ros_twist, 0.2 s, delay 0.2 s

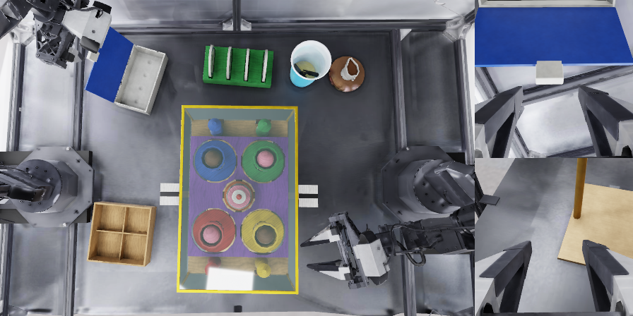R -150 -157 137, -25 89 -38, 96 27 0, 40. L 307 336 172, -1 -2 -100, -96 28 1, 44. Camera -2 -7 865, 9 1 -100, 0 -100 -1

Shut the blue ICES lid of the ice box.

right_twist: {linear: {x: 0.000, y: 0.000, z: 0.000}, angular: {x: 0.00, y: 0.00, z: 0.00}}
right_gripper: {position: 0.040}
left_twist: {linear: {x: -0.001, y: -0.002, z: -0.065}, angular: {x: 0.00, y: 0.00, z: 0.00}}
left_gripper: {position: 0.044}
